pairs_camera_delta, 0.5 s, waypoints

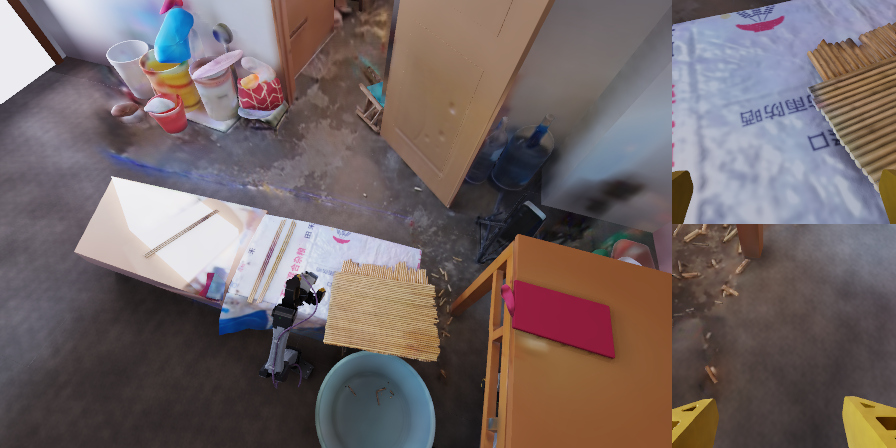R 647 642 1324, 16 -19 97, 99 7 -15, 59. L -102 260 1427, 45 -33 83, 84 47 -27, 93. Camera 1772, 0 -53 -85

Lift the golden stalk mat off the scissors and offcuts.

R: position x=-26 y=-55 z=+11 rotation rx=+15.0 ry=-0.1 rz=-26.7 grip=-1
